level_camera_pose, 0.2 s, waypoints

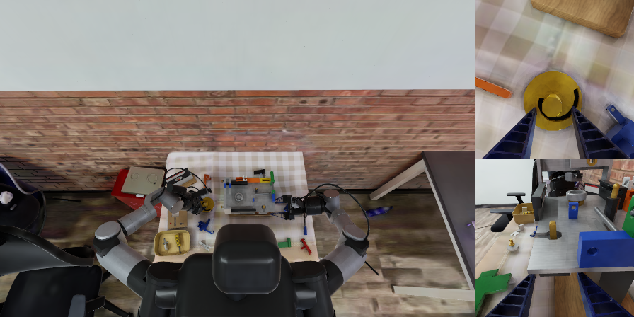R 164 1165 309, -98 18 -2, -2 1 100, 51. L -178 1245 355, 46 87 20, 39 0 -92, 42. Camera 1296, 0 89 45, 100 0 0
R541791327402518498498501600051 L456811339546587520539500408042

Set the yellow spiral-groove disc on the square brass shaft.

L456813339546587520539501408042
